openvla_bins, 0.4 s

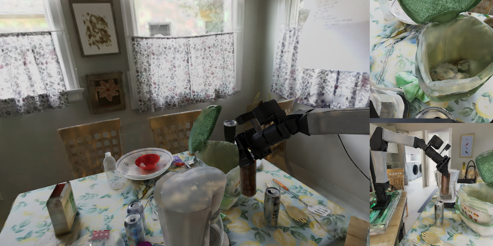R 218 139 757, -42 42 80, 80 -25 55, 54. Camera 705, -6 -94 -35

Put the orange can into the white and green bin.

116 75 159 138 106 132 166
